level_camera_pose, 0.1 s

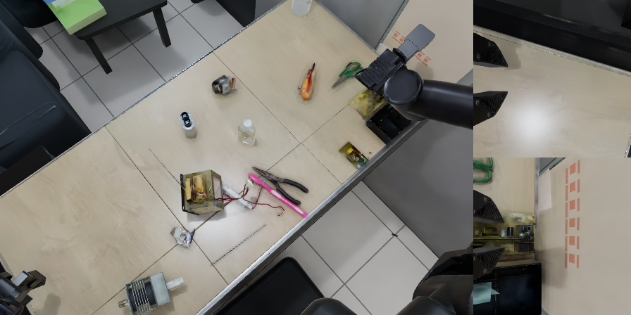R 441 862 529, 45 82 36, 64 -1 -77, 31. L -435 771 -30, -15 98 11, 58 0 82, 32. Camera 904, 0 95 33, 100 0 0
R610715382545582536564499423031 L391693243485598511558500582032

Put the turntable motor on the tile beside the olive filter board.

R610709383544582536564500423031
